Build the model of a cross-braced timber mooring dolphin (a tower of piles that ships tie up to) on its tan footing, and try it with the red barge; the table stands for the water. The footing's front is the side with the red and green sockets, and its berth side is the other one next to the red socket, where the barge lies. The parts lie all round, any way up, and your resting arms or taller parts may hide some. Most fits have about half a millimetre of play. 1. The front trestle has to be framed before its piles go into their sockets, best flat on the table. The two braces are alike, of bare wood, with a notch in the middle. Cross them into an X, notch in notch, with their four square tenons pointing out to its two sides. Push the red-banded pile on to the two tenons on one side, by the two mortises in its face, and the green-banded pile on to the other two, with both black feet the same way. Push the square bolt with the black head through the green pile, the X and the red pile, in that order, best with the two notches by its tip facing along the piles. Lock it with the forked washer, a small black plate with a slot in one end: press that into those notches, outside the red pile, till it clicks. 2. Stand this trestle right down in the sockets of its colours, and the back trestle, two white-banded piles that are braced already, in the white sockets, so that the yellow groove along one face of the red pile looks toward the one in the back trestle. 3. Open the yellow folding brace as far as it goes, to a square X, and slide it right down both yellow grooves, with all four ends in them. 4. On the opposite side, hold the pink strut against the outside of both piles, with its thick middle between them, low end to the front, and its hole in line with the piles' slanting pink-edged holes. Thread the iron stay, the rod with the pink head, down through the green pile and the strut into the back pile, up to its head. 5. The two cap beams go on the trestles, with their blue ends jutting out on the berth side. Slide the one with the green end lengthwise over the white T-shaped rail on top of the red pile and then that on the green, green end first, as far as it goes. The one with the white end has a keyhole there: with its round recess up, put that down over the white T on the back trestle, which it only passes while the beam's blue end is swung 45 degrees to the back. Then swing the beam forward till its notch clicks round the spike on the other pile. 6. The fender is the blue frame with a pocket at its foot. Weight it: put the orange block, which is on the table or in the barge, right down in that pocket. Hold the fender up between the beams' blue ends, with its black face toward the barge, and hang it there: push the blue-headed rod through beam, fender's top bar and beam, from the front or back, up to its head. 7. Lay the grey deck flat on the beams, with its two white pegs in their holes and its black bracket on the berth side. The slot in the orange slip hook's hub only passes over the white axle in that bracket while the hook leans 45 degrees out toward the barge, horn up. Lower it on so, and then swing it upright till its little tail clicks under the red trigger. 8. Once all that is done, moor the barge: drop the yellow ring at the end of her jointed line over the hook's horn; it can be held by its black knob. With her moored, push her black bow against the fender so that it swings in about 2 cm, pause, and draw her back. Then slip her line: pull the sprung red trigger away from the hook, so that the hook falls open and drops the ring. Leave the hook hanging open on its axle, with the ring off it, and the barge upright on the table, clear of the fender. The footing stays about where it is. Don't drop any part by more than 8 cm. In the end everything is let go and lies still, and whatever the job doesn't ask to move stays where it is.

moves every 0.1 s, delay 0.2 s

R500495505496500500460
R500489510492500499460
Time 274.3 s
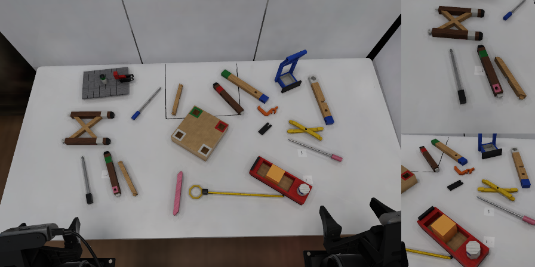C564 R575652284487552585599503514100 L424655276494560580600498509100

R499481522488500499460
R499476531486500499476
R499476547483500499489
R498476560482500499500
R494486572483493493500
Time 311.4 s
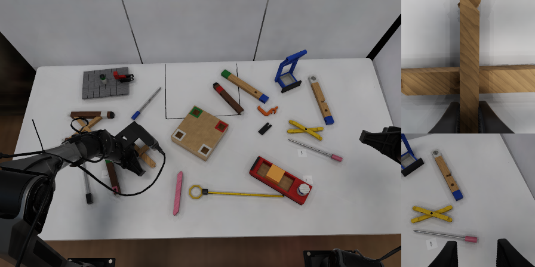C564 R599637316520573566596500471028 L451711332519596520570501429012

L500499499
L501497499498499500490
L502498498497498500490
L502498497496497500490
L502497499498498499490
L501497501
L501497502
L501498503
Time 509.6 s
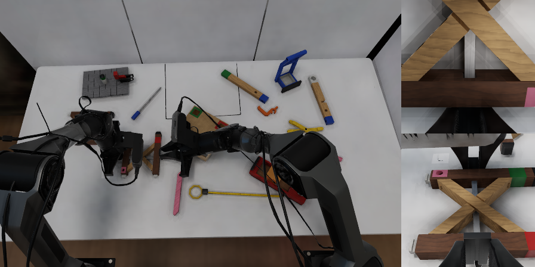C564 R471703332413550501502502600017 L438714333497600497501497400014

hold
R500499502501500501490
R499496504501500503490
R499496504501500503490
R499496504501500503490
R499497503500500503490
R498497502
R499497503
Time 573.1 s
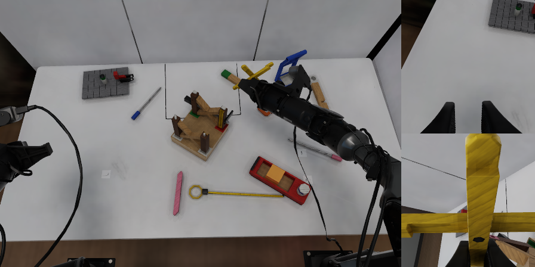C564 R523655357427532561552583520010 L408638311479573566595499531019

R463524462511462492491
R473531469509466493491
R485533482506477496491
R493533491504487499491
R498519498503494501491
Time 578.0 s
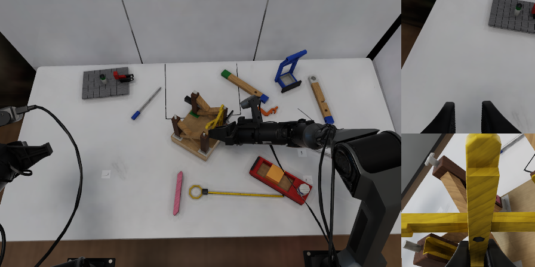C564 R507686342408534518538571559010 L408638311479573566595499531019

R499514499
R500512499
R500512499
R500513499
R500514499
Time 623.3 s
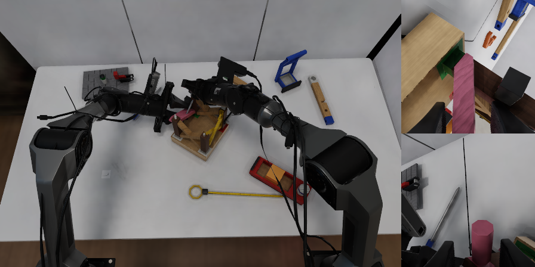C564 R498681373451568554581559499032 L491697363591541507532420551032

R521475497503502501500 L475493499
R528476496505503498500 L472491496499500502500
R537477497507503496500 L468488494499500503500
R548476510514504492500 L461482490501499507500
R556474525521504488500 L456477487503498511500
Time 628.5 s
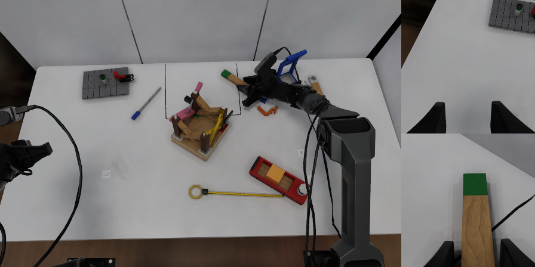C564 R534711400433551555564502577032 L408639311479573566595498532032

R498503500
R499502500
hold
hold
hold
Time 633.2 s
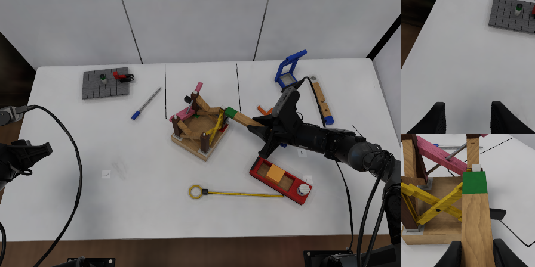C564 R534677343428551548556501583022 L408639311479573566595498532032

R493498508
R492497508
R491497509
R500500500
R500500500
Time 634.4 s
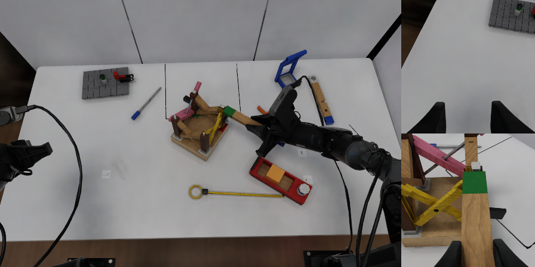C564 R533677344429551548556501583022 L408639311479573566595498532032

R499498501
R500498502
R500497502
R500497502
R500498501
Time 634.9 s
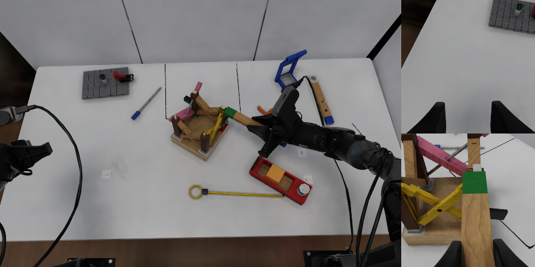C564 R534677343427551546555502584022 L408639311479573566595498532032

hold
hold
hold
R498500502500501499490
R495500504
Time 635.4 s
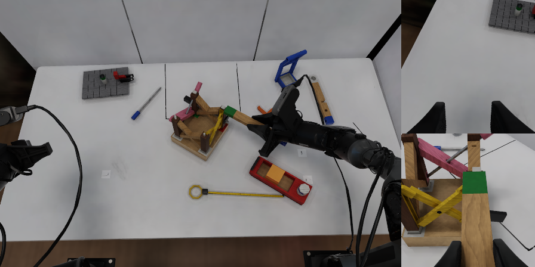C564 R534676344427550546554502584022 L408639311479573566595498532032

R493500505
R492501506
R493501506
R493501506
R494501505
R494501506
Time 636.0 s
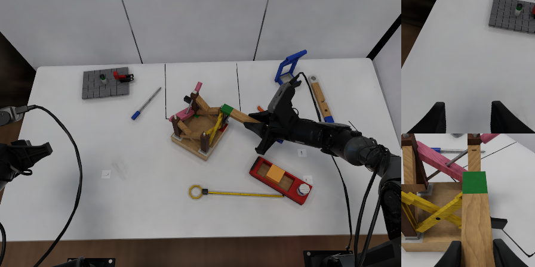C564 R531676345427551546554501584022 L408639311479573566595498532032

R493501506
R492501506
R494500505
R494501505
R494501506
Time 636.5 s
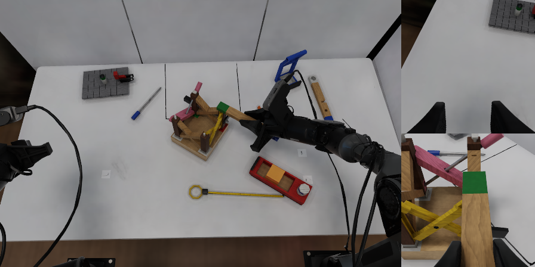C564 R528676347427551546554501584022 L408639311479573566595498532032

R493501506
R494501505
R494501505
R493500506
R492500506
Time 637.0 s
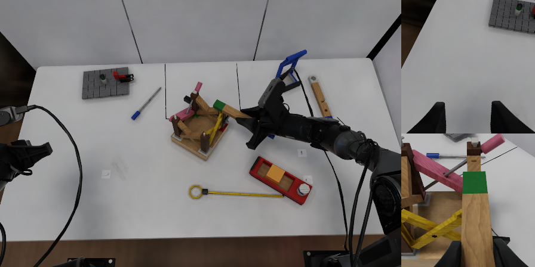C564 R526676349427551546554501584022 L408639311479573566595498532032

R494501505
R494501505
R494501506
R493500506
R494501505
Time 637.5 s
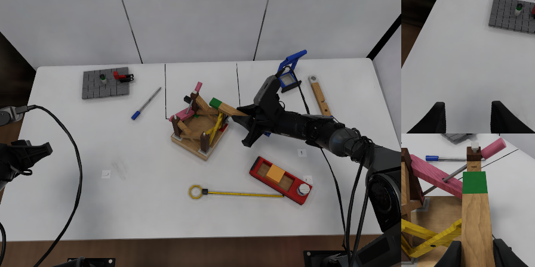C564 R523676351427551546554501584022 L408639311479573566595498532032

R494501505
R493501505
R492500506
R494500505
R494501505
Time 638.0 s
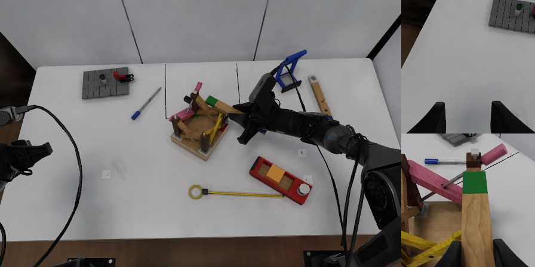C564 R521676352427551546554501584022 L408639311479573566595498532032

R493501505
R492500506
R494501505
R494501505
R494500505
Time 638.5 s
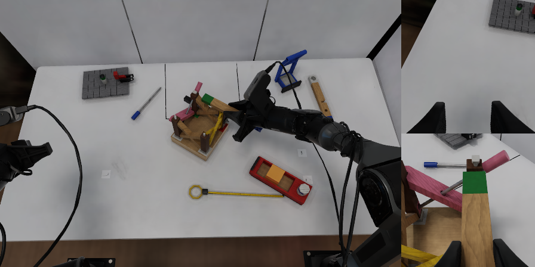C564 R518676354427551546554501584022 L408639311479573566595498532032

R493500506
R494501505
R494500505
R493501505
R492501506
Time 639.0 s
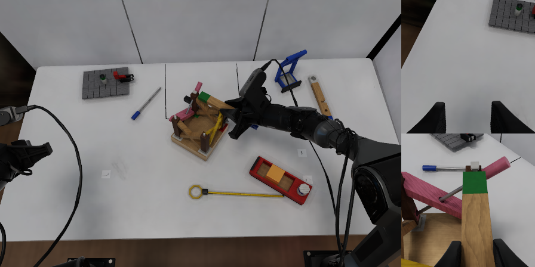C564 R516676356427551546554501584022 L408639311479573566595498532032

R494501505
R494501505
R494501505
R493501505
R494501504
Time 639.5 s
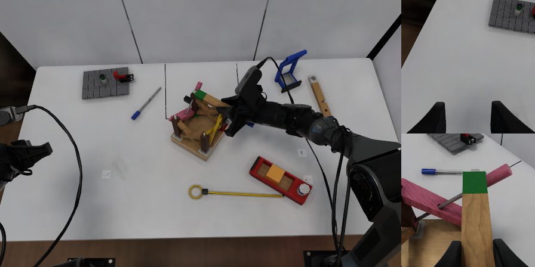C564 R513676358427551546554501584022 L408639311479573566595498532032

R494501504
R493501505
R492501506
R494501505
R496500502
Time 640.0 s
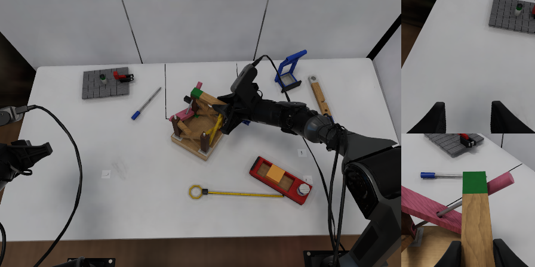C564 R510676359427551546554502584022 L408639311479573566595498532032

R497500501
R497499500
R496499500
R496498500500500499490
R500500500
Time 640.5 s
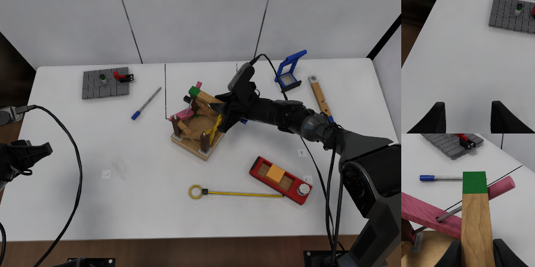C564 R509676360427551546555502584022 L408639311479573566595498532032

hold
hold
hold
R498500499500500500514
R499500500500500500512
R500500500500500500509
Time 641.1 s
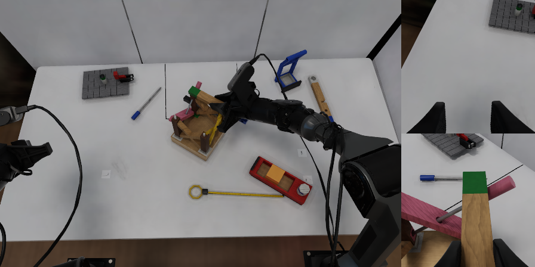C564 R509676360427551546555503584023 L408639311479573566595498532032

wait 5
R506497497
R512493494
R516491489
R519489487
R519489487
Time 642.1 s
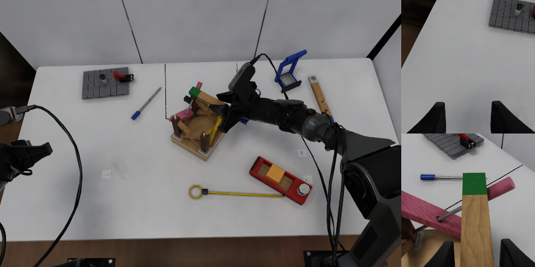C564 R511675359427551546554502584033 L408639311479573566595498532032

R520489487500501500500
R526489491502505499500
R531490496504509498500
R542489506506515495500
R551489516508520494500
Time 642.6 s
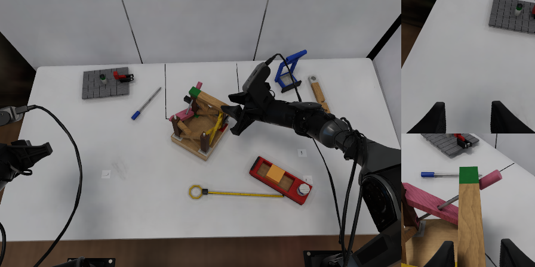C564 R520670355429550549557500582033 L408639311479573566595498532032

R564490524509525492500
R572492529508527490500
R580496529506529488500
R584499527503531487500
R586505521498531487500
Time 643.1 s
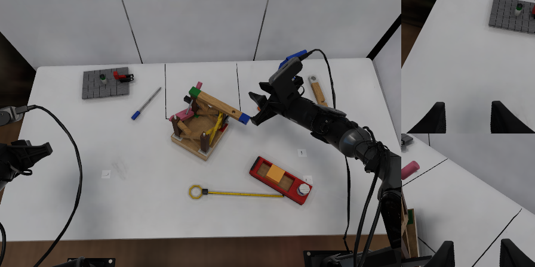C564 R543665366454549574579484559033 L408639311479573566595498532032

R587509516494530487500
R586516509488529489500
R584523503483528490500
R573533497478524495500
R548528495483515499500
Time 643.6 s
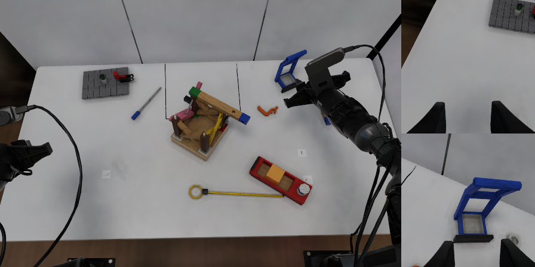C564 R577670373497561579593472525033 L408639311479573566595498532032

R540533492480512503500
R531538499479508510500
R528543504477506515500
R520542517483501518500
R515539527489499519500
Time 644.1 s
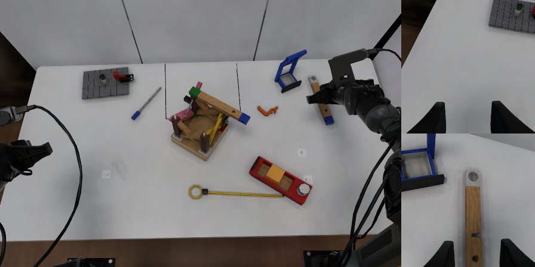C564 R596684374506582558597483514033 L408639311479573566595498532032

R510535528495499513500
R505532525499499507500
R501520514
R501509506
R502500503
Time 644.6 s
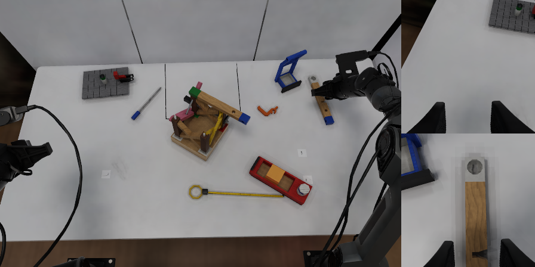C564 R599699383492587549599500515033 L408639311479573566595498532032

R502497503
R502497503
R502497503
R502498502
R502499501
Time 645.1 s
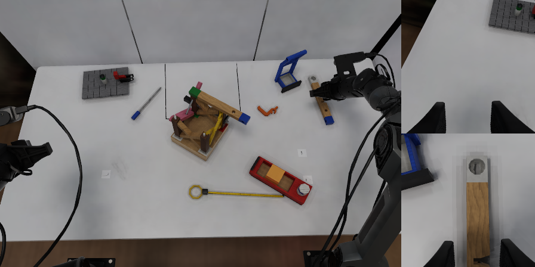C564 R599700384491587549599501516033 L408639311479573566595498532032

hold
hold
hold
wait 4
R498509505500500500520
R497518509500501501520
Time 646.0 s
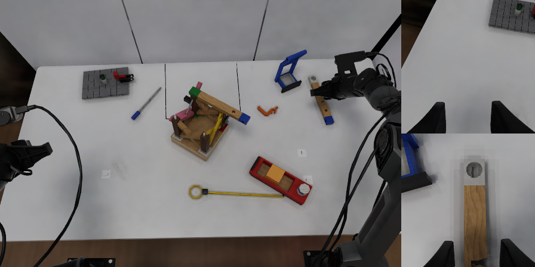C564 R599700384492586550599501516033 L408639311479573566595498532032

R497517508500501501510
R495517508
R494515509
R494514510
R494513509
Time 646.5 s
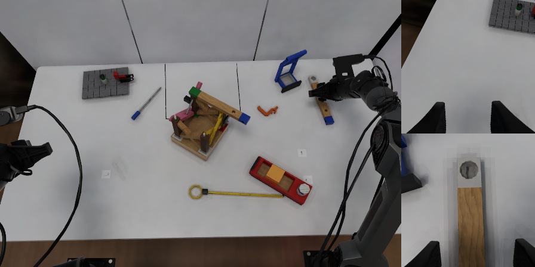C564 R600705387492586550599501513052 L408639311479573566595498532032

R494509506
R495507505
R495506505
R494507505
R494509505
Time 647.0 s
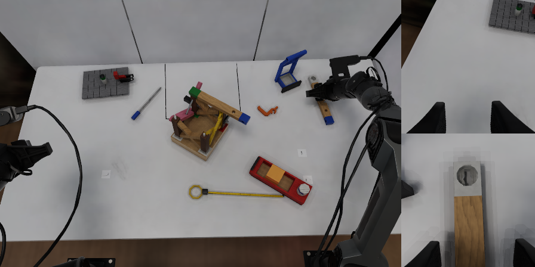C564 R600710390492586550599501513052 L408639311479573566595498532032

R494509505
R494506504
R494503502
R495501501
R495501501
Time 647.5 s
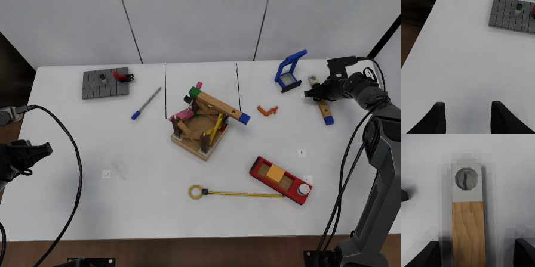C564 R600712391492586550599501513052 L408639311479573566595498532032

R495501501
R495501501
R496501501
R497501500
hold
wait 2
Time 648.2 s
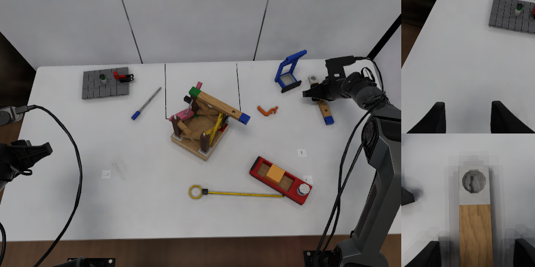C564 R599713391492586550599501514052 L408639311479573566595498532032

R500500500499500500460
R500500500499500500460
R500500499499500500463
R500501498499500500479
R500501498499499500480
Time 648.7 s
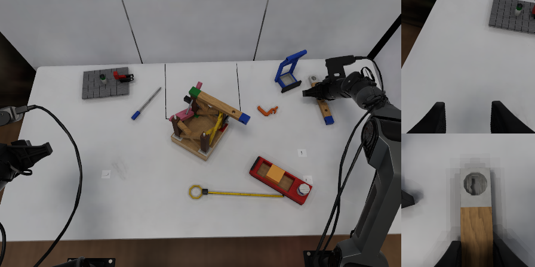C564 R599712392492586550599501514022 L408639311479573566595498532032

R499501498499499500480
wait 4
R500493499
R500486499
R500479499
R501474502
R495467499501500499490
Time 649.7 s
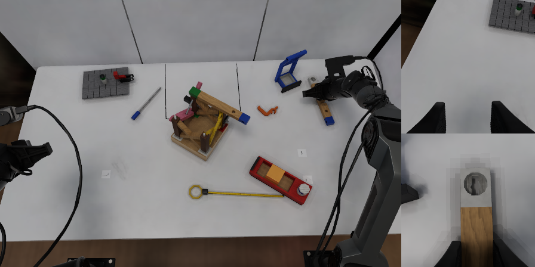C564 R598711390490588547599502516022 L408639311479573566595498532032

R489463495500500500490
R478458488498500501490
R469457483497500501490
R456456477496499501490
R448456475495499501490
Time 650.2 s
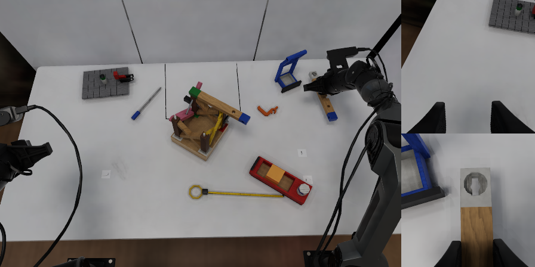C564 R592698387490589544599503516022 L408639311479573566595498532032

R440457474496499500490
R437458473496499500490
R434461473497499499490
R433464473
R432466473500499499490
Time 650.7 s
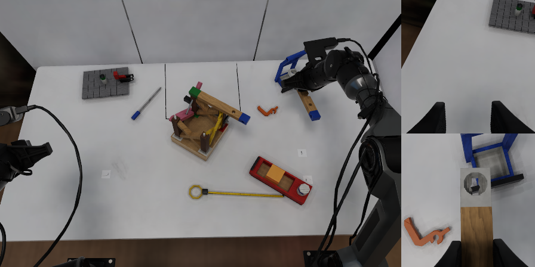C564 R570682377489592538598504519022 L408639311479573566595498532032

R431466474
R431468474502500499490
R430469474503500500490
R430472472505501500490
R430475471505501501490
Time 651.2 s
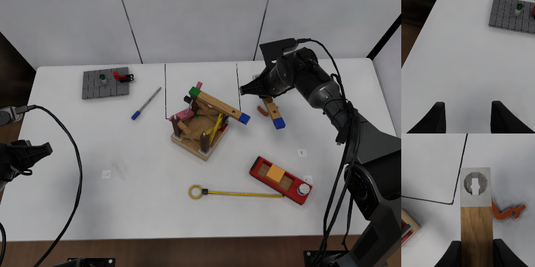C564 R538669363491593535597501522022 L408639311479573566595498532032

R430479469506501502490
R430483468507501503490
R430494468507502503490
R430502468506502503490
R437511472506502503490
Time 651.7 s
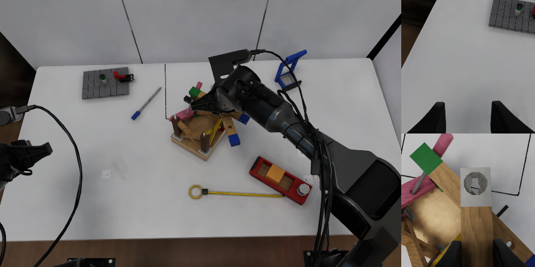C564 R508662348490590542597500523022 L408639311479573566595498532032

R444516475506502504490
R461522485504502503490
R473525493504501503490
R485516499503500502490
R493509502
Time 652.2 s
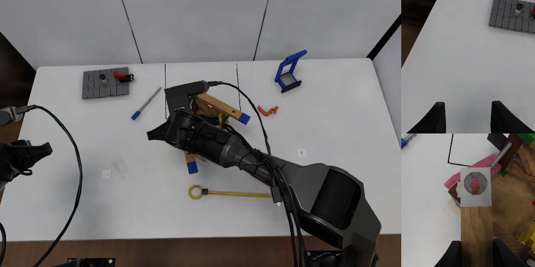C564 R488670336490588547598500521022 L408639311479573566595498532032

R496503503
R496501502
R496501501
R496501501
R497501501
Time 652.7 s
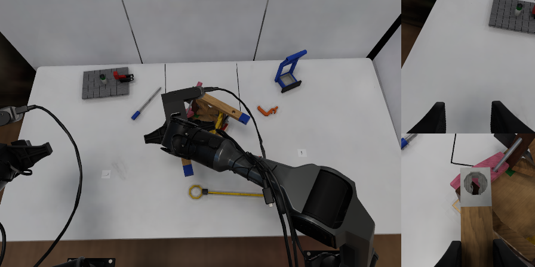C564 R487672337490587548598500520022 L408639311479573566595498532032

R498501500
hold
hold
hold
hold
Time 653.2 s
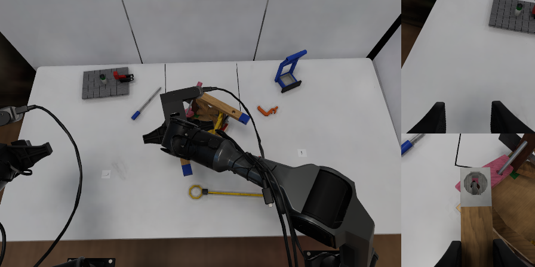C564 R486672337489587549598501521022 L408639311479573566595498532032

R500502500
R499504501
R499507501
R500508501
R500508500
R501508501500501500490
R500508501
R500508501
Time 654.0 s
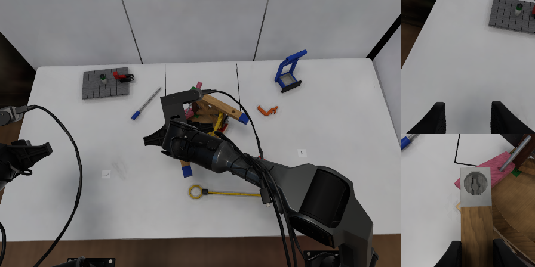C564 R486675337489587549598501521022 L408639311479573566595498532032

R501507500
R501506500499501500490
R502508498
R503509497497501498490
R500500500500500500490
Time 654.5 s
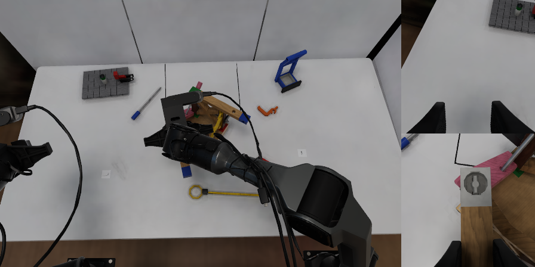C564 R486676338489586549598501520022 L408639311479573566595498532032

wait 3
R501502499
R501504498
R501505498499500499490
R502506498
R502508498497500499490
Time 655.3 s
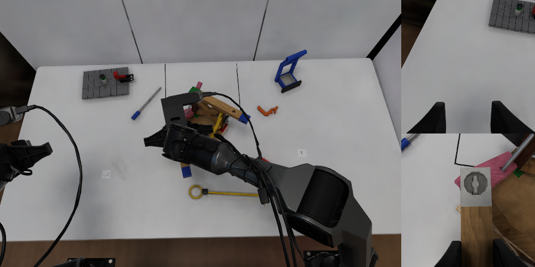C564 R486676338489586550598501520022 L408639311479573566595498532032

R502511497497500498490
R502510497497500498490
R502510497497500499490
R503512497497500498490
R503514496496501498490
R504516495496501497490
R505518495495501497490
R505520494495501497490
R506521494495501496490
R500500500500500500490
hold
R500502499
R500502499
R502502500498498500490
R504501501497495500490
R504501501497492500490
R504501500497491500490
R504501500498492500490
R504501500498492500490
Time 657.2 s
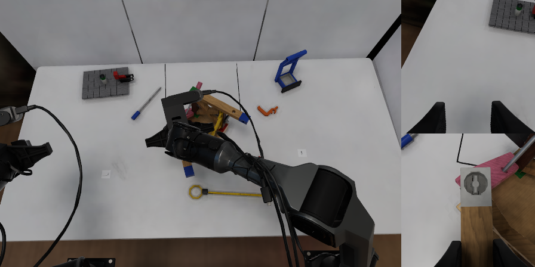C564 R486676338486587548596501527022 L408639311479573566595498532032

R504501501499492501490
R504502501499492501490
R504502501499492501490
R504501501499492500490
R504501501499491500490
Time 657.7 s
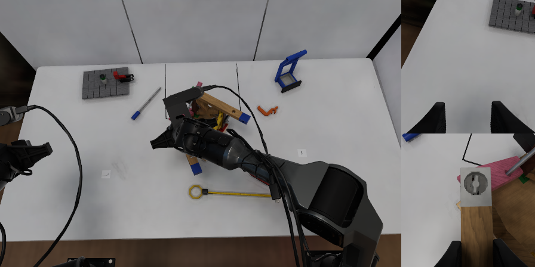C564 R488676338481587546593501538022 L408639311479573566595498532032

R504501501499491500490
R503501501499492501490
R503501501499492501490
R503501501499492501490
R504501501499491501490
